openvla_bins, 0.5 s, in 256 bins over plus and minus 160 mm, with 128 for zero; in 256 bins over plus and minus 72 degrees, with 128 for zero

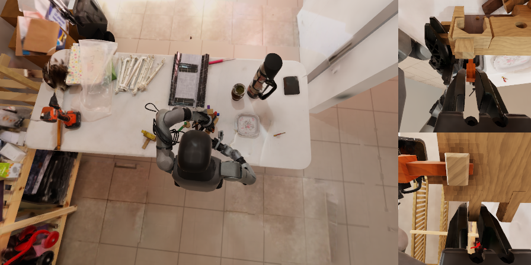R 22 23 979, -85 -52 11, 2 16 99, 10. L 76 -16 930, 40 43 81, 58 -81 14, 12. Camera 1044, -1 -21 -98

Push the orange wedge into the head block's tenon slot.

128 128 128 128 128 128 0 128 129 133 128 128 128 0
